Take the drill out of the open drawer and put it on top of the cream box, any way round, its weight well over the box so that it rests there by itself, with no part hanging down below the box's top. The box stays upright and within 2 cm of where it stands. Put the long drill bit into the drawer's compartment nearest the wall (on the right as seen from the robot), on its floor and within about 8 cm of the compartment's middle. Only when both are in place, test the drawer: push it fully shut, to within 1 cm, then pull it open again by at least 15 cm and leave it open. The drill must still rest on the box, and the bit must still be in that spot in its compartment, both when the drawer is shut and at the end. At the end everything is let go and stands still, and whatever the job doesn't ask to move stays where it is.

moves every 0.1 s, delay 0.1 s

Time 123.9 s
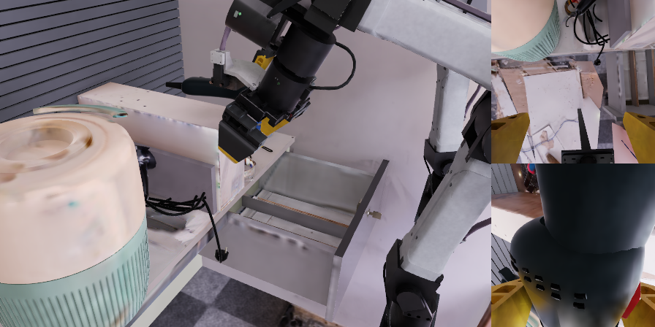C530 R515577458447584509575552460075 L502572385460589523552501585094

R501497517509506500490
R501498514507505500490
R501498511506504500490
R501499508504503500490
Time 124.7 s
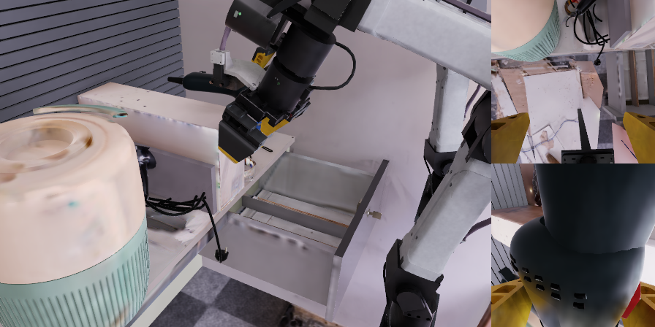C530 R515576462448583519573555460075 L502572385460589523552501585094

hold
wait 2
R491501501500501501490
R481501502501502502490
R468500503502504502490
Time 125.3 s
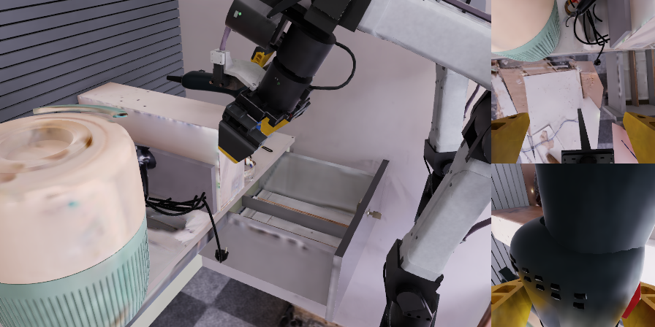C530 R514576463447583519573556460075 L502572385460589523552501585094

R460500503502505503490
R469499502502504503490
R471500502502504503490
R469498504502505503490
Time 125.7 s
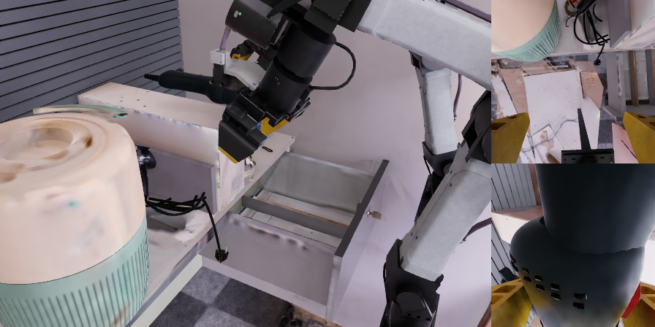C530 R501578463446581522570558458075 L502572385460589523552501585094

R472495505502505504490
R475502505501505502490
R478508506500505499490
R483513505499505497490
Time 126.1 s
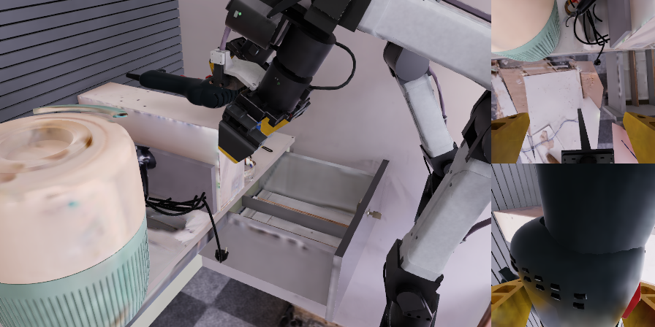C530 R490579464446580525567559456075 L502572385460589523552501585094

R488518505498504496490
R498512504498503497490
R503509504499502498490
R504505502498502499490
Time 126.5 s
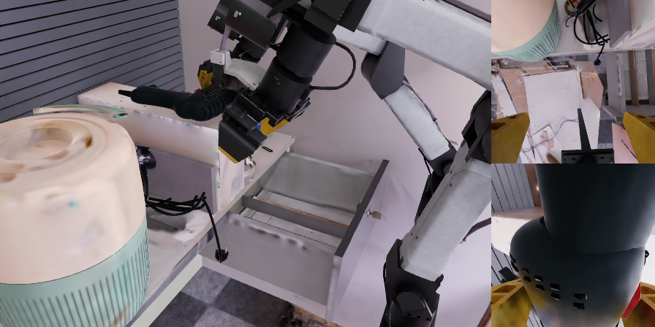C530 R485586465450583525569555453075 L502572385460589523552501585094

R506505502
R509509501499501497490
R510512501499500497490
R512509501499500497490
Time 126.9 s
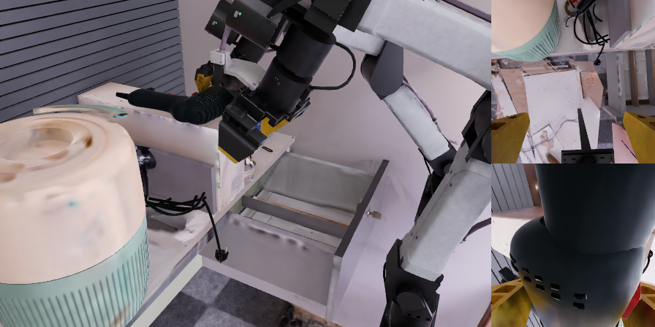C530 R483588465450583525568556452075 L502572385460589523552501585094

R514508501499500496490
R515511501498500495490
R515514501498500494490
R515517501498500494490
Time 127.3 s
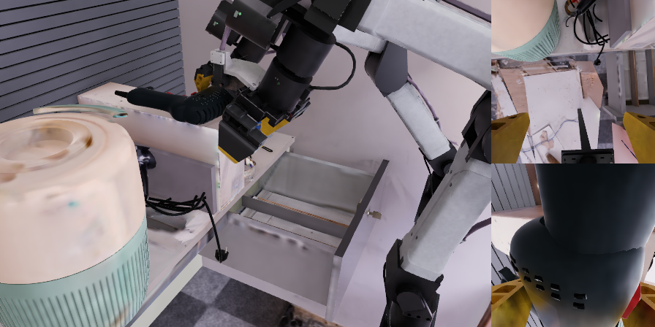C530 R483588465448582525567557452075 L502572385460589523552501585094

R515518501498500493490
R515518501498500493490
R514518501498500493490
R515518501498500493490
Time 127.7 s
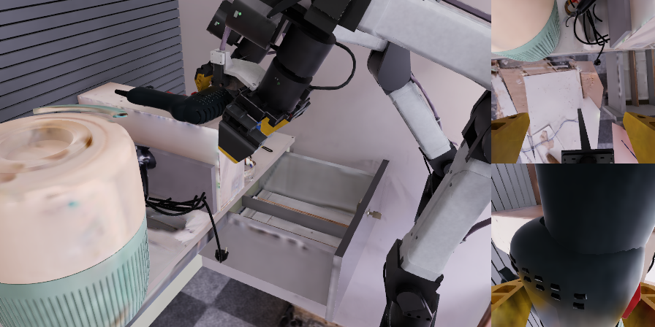C530 R483588465447581525566558452075 L502572385460589523552501585094

R515518501498500492490
R515518501498500492490
R514518500498500492490
R513517501498500492490
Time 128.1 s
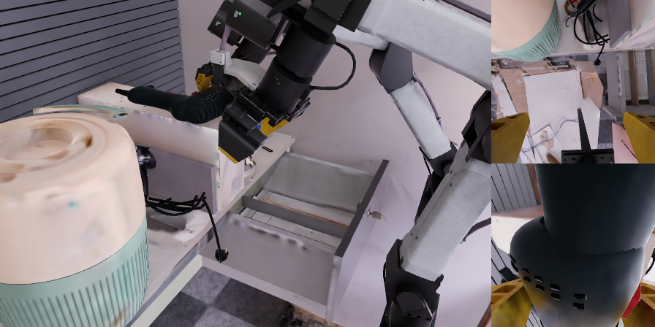C530 R483588465447581525566558452075 L502572385460589523552501585094

R510517501499500493490
R507516500499500494490
R505515500500500494490
R503515500500500495490
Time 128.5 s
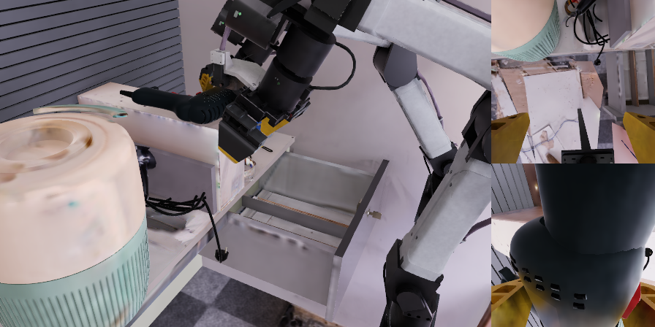C530 R485588465448582524566557451075 L502572385460589523552501585094

R502514500500500495490
R501514500500500496490
R500513500500500496490
R501509500500499496514
R500505500500499496500
R500504500500500496513
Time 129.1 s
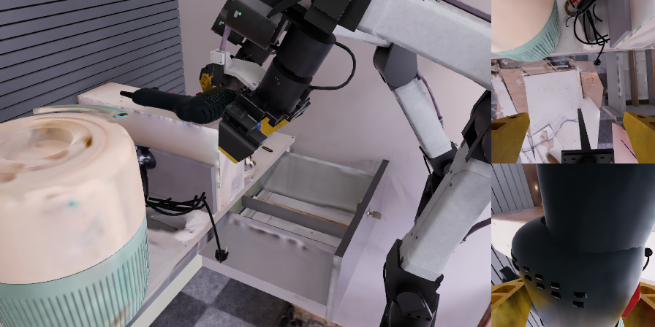C530 R486588465449583524567556451081 L502572385460589523552501585094

R495508499
R498499494500496500500
R507492490501494500500
R523480488503488499506
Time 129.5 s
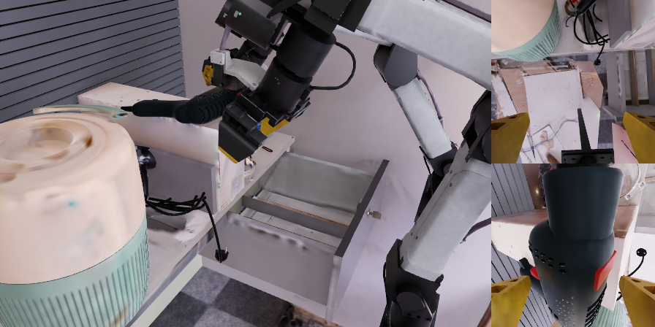C530 R489584465449583525567556451088 L502572385460589523552501585094

R535472487505482498506
R538481491506477495500
R536496496507474492500
R520513497505479490500
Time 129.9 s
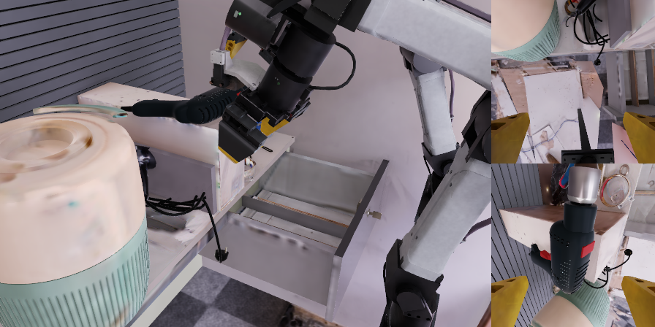C530 R501572464445580524570560462094 L502572385460589523552501585094

R517520499505478488500
R520521500506475488500
R526519503506472488500
R526514503507471489500
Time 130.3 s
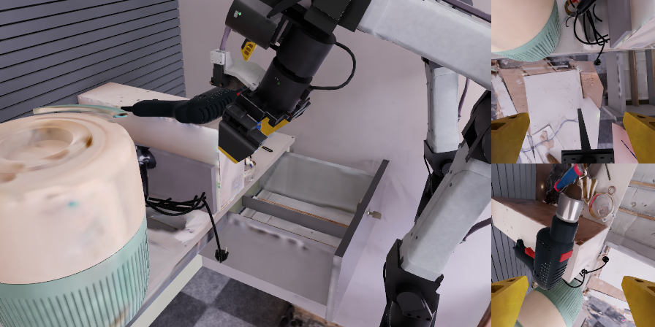C530 R513572468448583520582555483094 L502572385460589523552501585094

R521516502506469489493
R516522502506468488493
R510528503505468488490
R508530502504467488493
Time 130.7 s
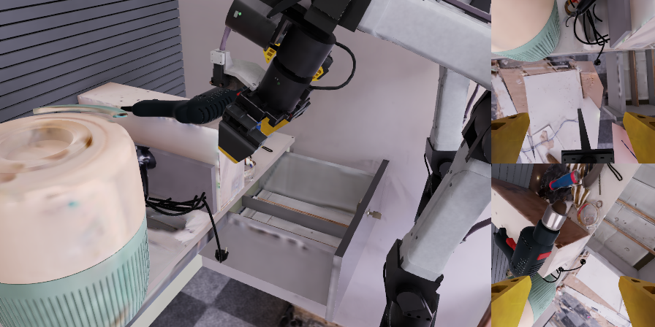C530 R524572473451586515587548508086 L502572385460589523552501585094

R507530502504467488491
R506529502504467489494
R506528503504468490491
R506528503504468490493
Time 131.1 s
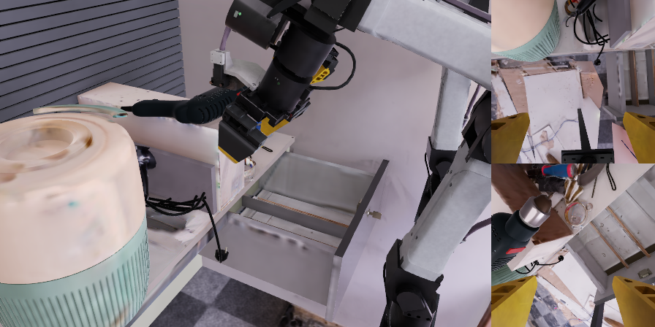C530 R529577476456589510587539531076 L502572385460589523552501585094

R507528504505468491490
R506527504505468491493
R506527504506468492491
R506526505506468493494
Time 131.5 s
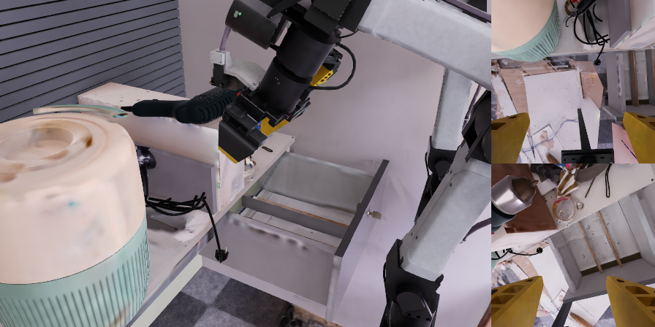C530 R535583481464593508577525559061 L502572385460589523552501585094

R507527506506468494491
R505525507506469496493
R503525506506468497491
R503525506506468497494
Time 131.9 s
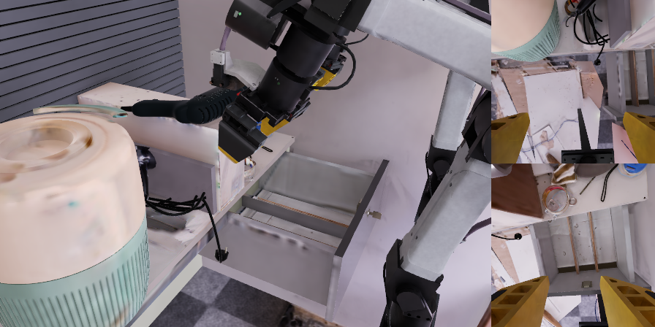C530 R540588485467594508560514579049 L502572385460589523552501585094

R501526506506468497492
R500527507505468497495
R498528507504468497494
R496529507504468497500
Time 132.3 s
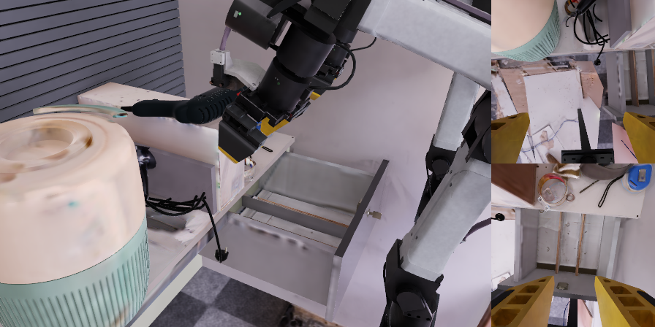C530 R544593489468594509536504593039 L502572385460589523552501585094

R494529506503467498495
R492530506503467498500
R490531507502467497500
R488533506501467497500
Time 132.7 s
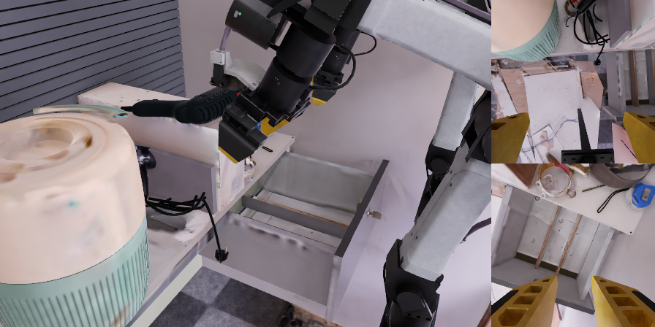C530 R545598494468594509510494599034 L502572385460589523552501585094

R484538507500467496500
R483543507499467494500
R481544507499467494500
R480543508499468495500
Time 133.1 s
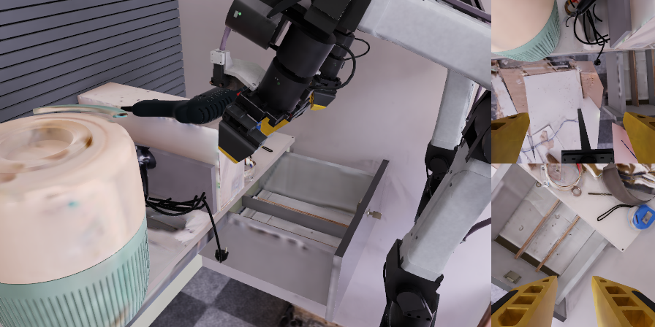C530 R543604499470595506481487597034 L502572385460589523552501585094

R478541509500468496500
R477540509500468497500
R476538510500468498500
R475535512501469499500
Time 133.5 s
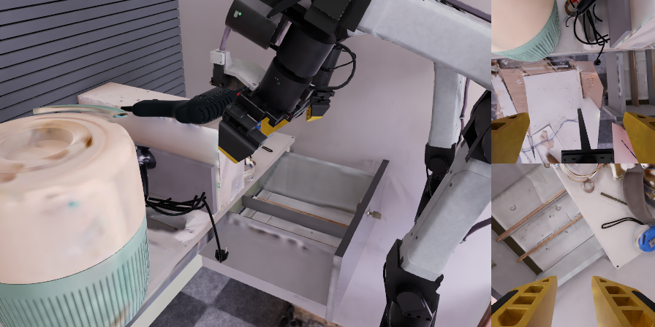C530 R540614503475597503453485587034 L502572385460589523552501585094

R473533512501469500500
R472533511501469500500
R469533510501468500500
R467533508500469500500
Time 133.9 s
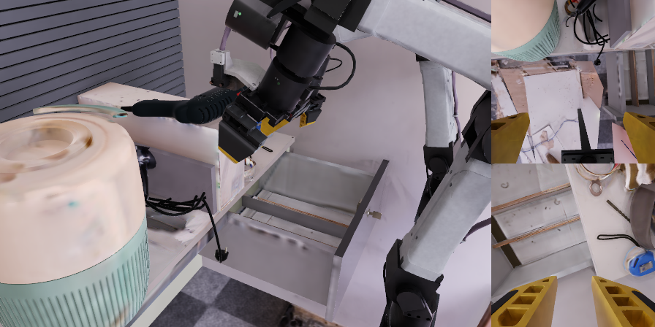C530 R535620508477597501431482570034 L502572385460589523552501585094

R463532506500469499500
R460531504500469498500
R457530499500468497500
R456529494500469496500
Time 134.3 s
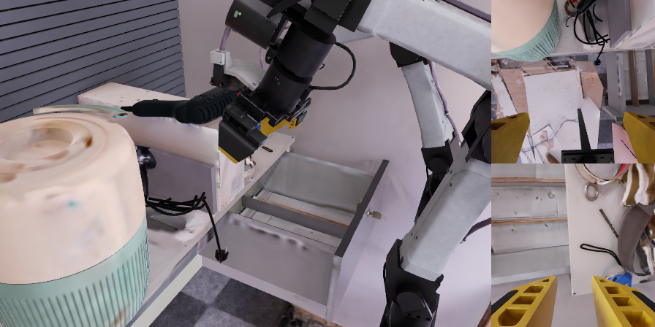C530 R527624513477597501416480551034 L502572385460589523552501585094

R465527491499476496500
R469526492499480496500
R473526493499483496500
R472527493499484496500
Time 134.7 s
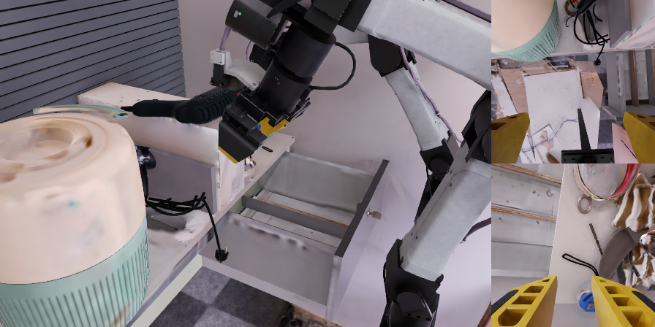C530 R517626514481598500406481527034 L502572385460589523552501585094

R475529491498485496500
R479528491497487496500
R481527491497489496500
R482527491497490497500
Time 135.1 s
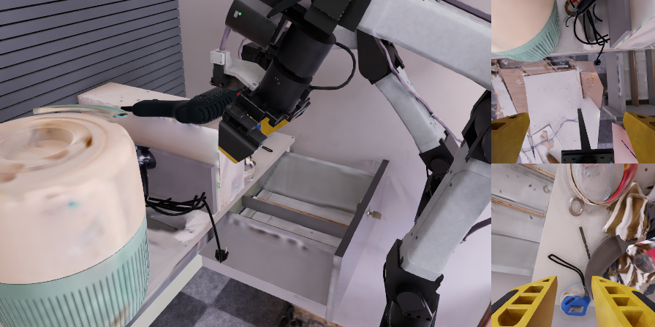C530 R512627514482598500403483516034 L502572385460589523552501585094

R482528490497491497500
R483529489497491496500
R483529489496491496500
R486529489496492496500
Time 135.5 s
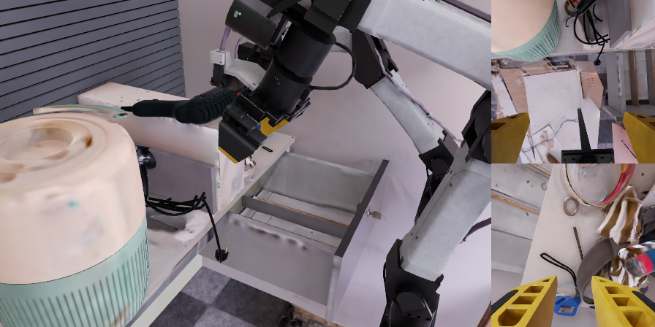C530 R509626515483599501402483510034 L502572385460589523552501585094

R488529489496494497500
R490528489496495497500
R491528489495496497500
R491528489495496497500
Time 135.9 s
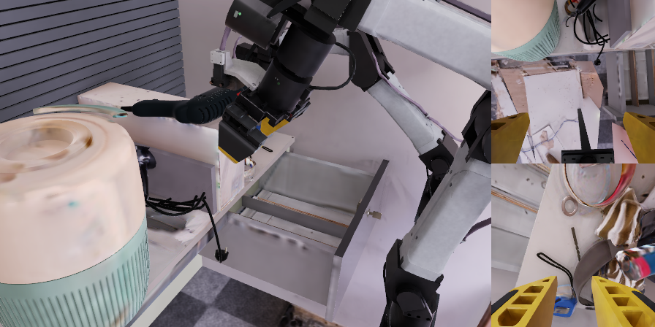C530 R508627515483599501402483507034 L502572385460589523552501585094

R491528489495497497500
R494526490495497497500
R496519492496498498500
R497509496
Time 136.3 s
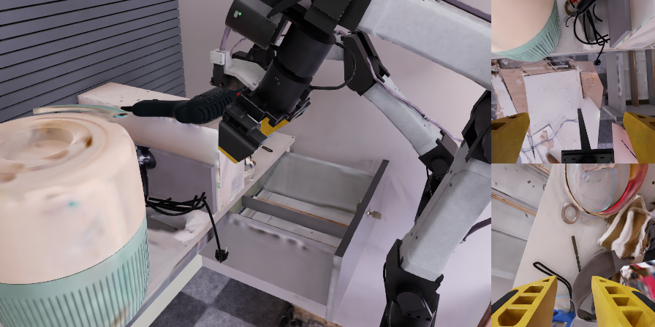C530 R506633513487599498401487504034 L502572385460589523552501585094

R497502498
R497500499
R498501499
hold
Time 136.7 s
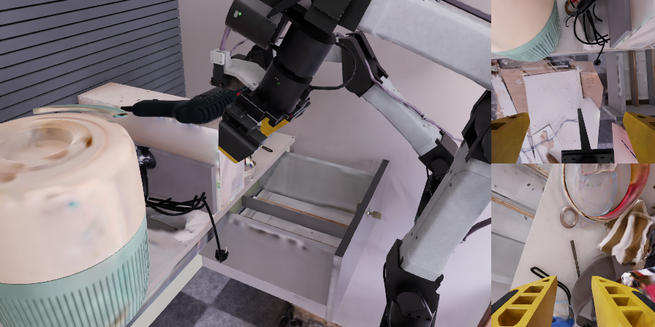C530 R506633512486599497401486504034 L502572385460589523552501585094

hold
hold
hold
hold
R500509497501500501488
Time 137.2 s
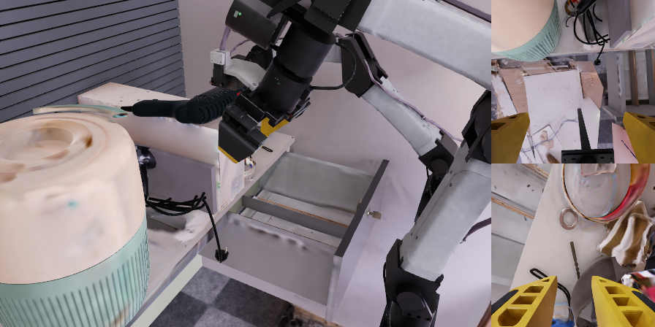C530 R506634512486599496401486504034 L502572385460589523552501585094

R500518495501500502488
R504516492500500500495
R505507493
R500501496
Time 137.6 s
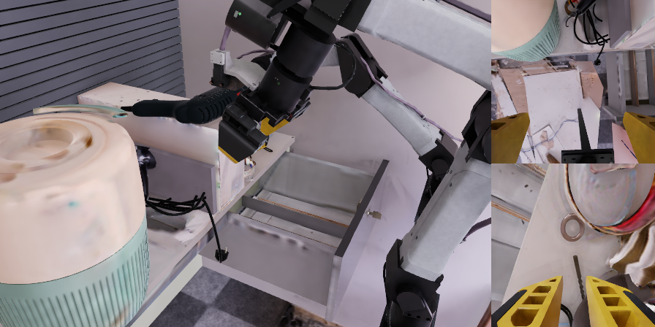C530 R505642511487599496401487503022 L502572385460589523552501585094

R501501497
R502500496
R501499497
R501499497
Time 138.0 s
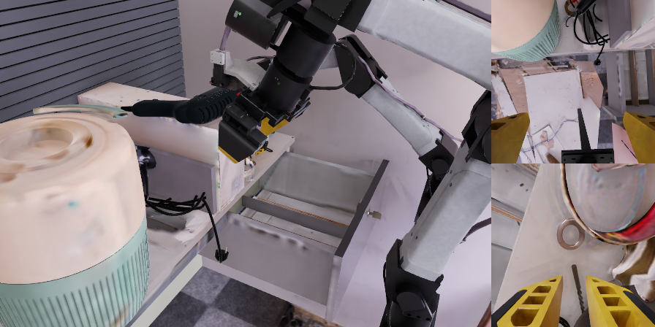C530 R505646511486599496401486503022 L502572385460589523552501585094

R501500498
R502502498
R503504498
R504503497
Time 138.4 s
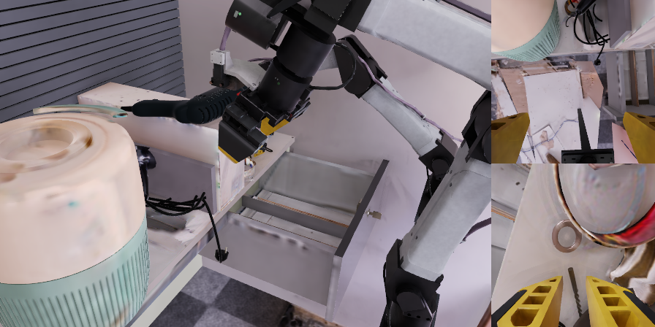C530 R504647511484599497401484502022 L502572385460589523552501585094

R504502497
R505502497
R504502497
R504502497
R504502497
R505502497
R505502497
R504504498
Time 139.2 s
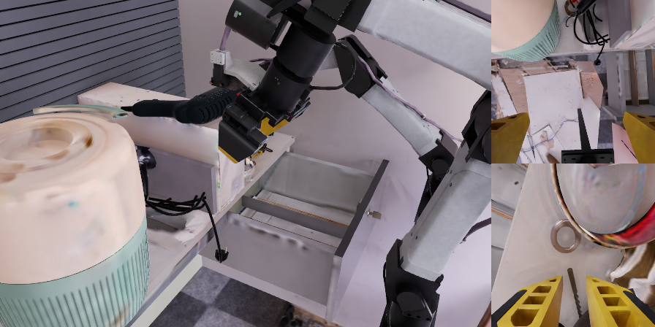C530 R503647511484599497401484503022 L502572385460589523552501585094

R503507498499501498500
R503507498499501498479
R502507498500501498479
R502506498500501498495
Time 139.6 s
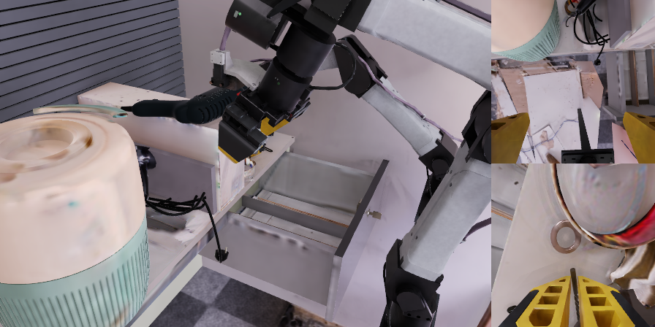C530 R503647511484599497401484502005 L502572385460589523552501585094

R503506499
R503506499
R503506499
R510497497498502499497
R516487495497502500497
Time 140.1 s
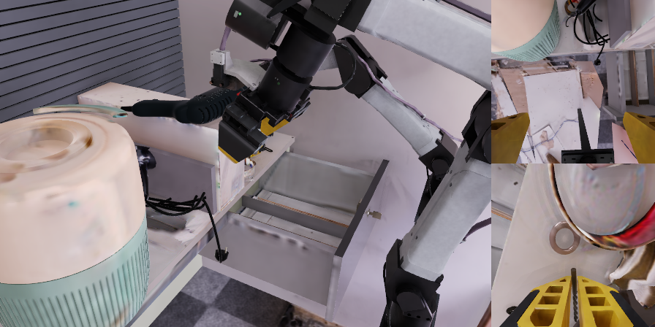C530 R503647510484599497401484503005 L502572385460589523552501585094

R529481493496506500497
R537474494495510501497
R535470497496512503497
R535469502497515505497
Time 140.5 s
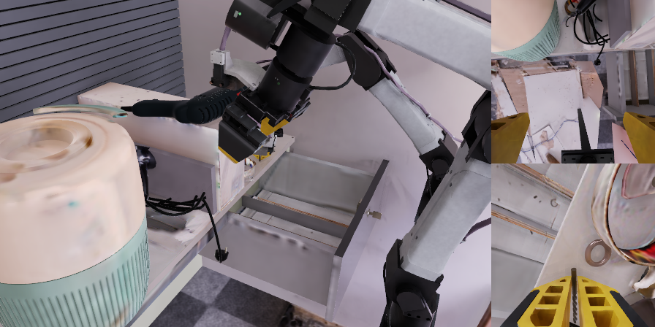C530 R511647506488599494401488506005 L502572385460589523552501585094

R536469502498517505497
R539470498498518505497
R537479495498518504497
R537487492498518503497
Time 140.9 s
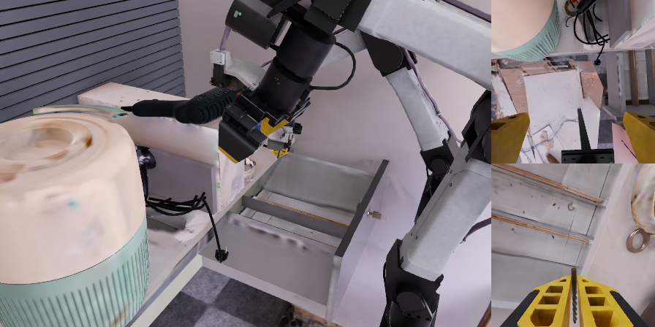C530 R525643504488599492403490523005 L502572385460589523552501585094

R537494490498518502497
R527493493498514502497
R519501499499512503497
R514512502500511504497
